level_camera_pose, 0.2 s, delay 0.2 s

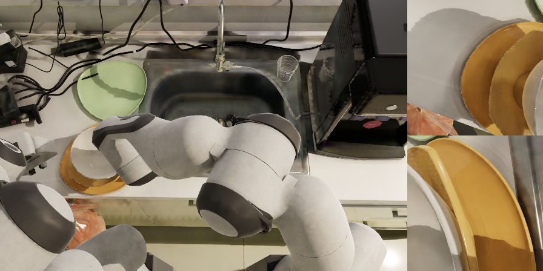R -248 1064 366, -58 81 8, 80 58 -14, 10. L -472 970 308, 25 96 12, 87 -28 40, 25. Camera 1343, -1 92 38, 100 1 0
R438766342442581508580558486010 L382743327525596512587472540025

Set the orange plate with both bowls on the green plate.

R449750340443582510580558487000
